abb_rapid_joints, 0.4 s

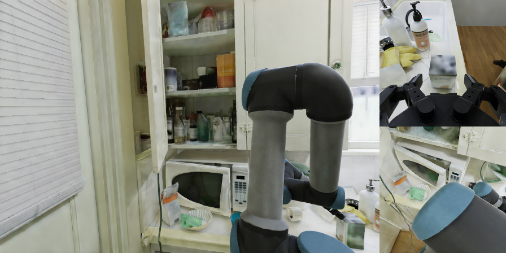R joints -246 -75 138 -176 -135 59, 146 -423 131, -54 -54 -65, -72 70 1, 82. Camera -157 427 554, 85 -52 -9, -52 -85 -3
MoveAbsJ [-245.6,-75.2,138.3,-176.0,-135.5,58.6], vmax, fine, tool0;
g_MoveTo 82.2;

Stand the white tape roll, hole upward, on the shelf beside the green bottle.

MoveAbsJ [-243.6,-79.7,137.6,-169.2,-136.2,61.2], vmax, fine, tool0;
g_MoveTo 82.3;
